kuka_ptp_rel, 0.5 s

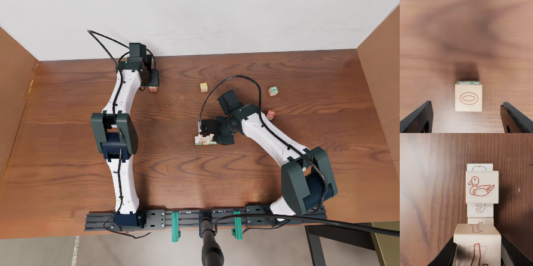R joints 25 102 69 -46 -22 -63, 298 -46 87, 2 42 -91, 100 -1 1, 29. L joints -3 139 121 -47 0 -2, 575 219 77, 44 -2 -90, -3 -100 1, 54. Camera 44 15 864, 33 -1 -94, -4 -100 -1

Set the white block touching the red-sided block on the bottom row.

R: PTP_REL {A1 0.76, A2 4.08, A3 0.47, A4 4.00, A5 -0.34, A6 0.40}
R: GRIP(18.6)
L: PTP_REL {A1 0.07, A2 3.79, A3 0.58, A4 2.96, A5 0.03, A6 0.06}
L: GRIP(54.2)
